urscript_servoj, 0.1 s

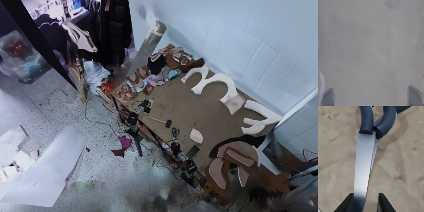R joints 69 95 45 4 19 16, 200 -39 60, 54 50 -68, 70 -72 3, 22. L joints 16 89 52 -34 1 0, 317 489 52, 33 8 -94, 28 -96 1, 67. Camera -509 -392 2525, 35 29 -89, 64 -77 0
servoj([1.1964, 1.6569, 0.7873, 0.0725, 0.3280, 0.2767]) # right
rq_move(198) # right
servoj([0.2801, 1.5513, 0.9095, -0.5850, 0.0104, -0.0035]) # left
rq_move(81) # left

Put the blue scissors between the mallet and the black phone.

servoj([1.2142, 1.7022, 0.7407, 0.1734, 0.3001, 0.2801]) # right
rq_move(225) # right
servoj([0.2771, 1.5632, 0.8750, -0.5486, 0.0031, -0.0034]) # left
rq_move(107) # left
